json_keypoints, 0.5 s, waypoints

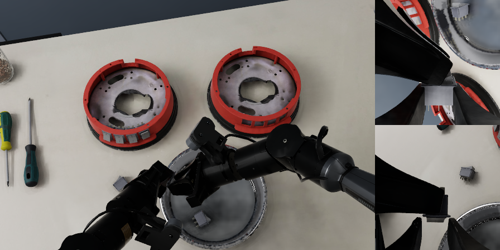R 219 13 168, 0 83 -56, 72 -39 -57, 24. L 229 39 178, 61 -51 -61, -34 52 -78, 26. Camera 14 -12 852, 43 -1 -90, -12 -99 -4
{"right": {"points": [219.4, -86.2, 235.1, 203.2, 21.4, 180.1, 234.8, 4.4, 154.9]}, "left": {"points": [156.3, 100.5, 251.2, 221.1, 50.8, 160.2, 236.9, 27.0, 196.0]}}

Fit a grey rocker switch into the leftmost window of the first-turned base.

{"right": {"points": [217.8, -90.8, 237.3, 212.1, 10.9, 173.1, 226.2, 2.5, 161.6]}, "left": {"points": [151.8, 107.3, 260.8, 215.6, 62.1, 165.0, 238.2, 33.4, 212.3]}}
